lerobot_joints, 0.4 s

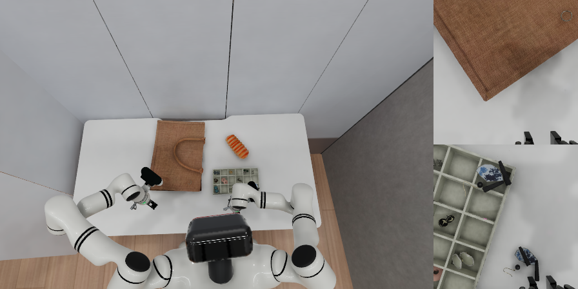R joints 50 108 -146 -92 48 83 153, 210 -76 36, 0 0 -100, -94 -35 0, 16. L joints -43 -56 154 105 -77 -56 -15, 244 298 107, 0 0 -100, -63 -78 0, 27. Camera 68 11 1303, 35 -1 -94, -4 -100 0
{"right_j1.pos": 50.3, "right_j2.pos": 108.1, "right_j3.pos": -146.4, "right_j4.pos": -91.7, "right_j5.pos": 48.0, "right_j6.pos": 83.2, "right_j7.pos": 152.6, "right_grip.pos": 28, "left_j1.pos": -43.3, "left_j2.pos": -55.8, "left_j3.pos": 154.2, "left_j4.pos": 105.4, "left_j5.pos": -76.9, "left_j6.pos": -56.4, "left_j7.pos": -14.7, "left_grip.pos": 45}

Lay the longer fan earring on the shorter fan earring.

{"right_j1.pos": 49.0, "right_j2.pos": 109.5, "right_j3.pos": -147.7, "right_j4.pos": -87.6, "right_j5.pos": 47.1, "right_j6.pos": 80.2, "right_j7.pos": 150.9, "right_grip.pos": 28, "left_j1.pos": -43.3, "left_j2.pos": -55.8, "left_j3.pos": 154.2, "left_j4.pos": 105.4, "left_j5.pos": -76.9, "left_j6.pos": -56.4, "left_j7.pos": -14.7, "left_grip.pos": 45}
